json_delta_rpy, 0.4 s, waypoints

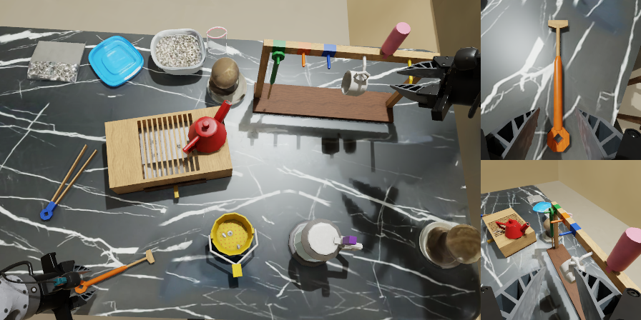R 509 -301 292, 40 71 -58, 87 -50 0, 31. L 137 296 24, 18 -38 -91, -90 -44 0, 40. Camera 164 3 854, 30 -3 -95, 3 -100 4

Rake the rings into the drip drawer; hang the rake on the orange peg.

{"right": {"position": {"x": -0.1, "y": 0.1, "z": 0.0}, "rotation": {"roll": 0.0, "pitch": 0.1, "yaw": 0.0}, "grip": 0.39}, "left": {"position": {"x": 5.3, "y": -11.1, "z": -11.1}, "rotation": {"roll": -0.1, "pitch": 0.0, "yaw": 0.3}}}
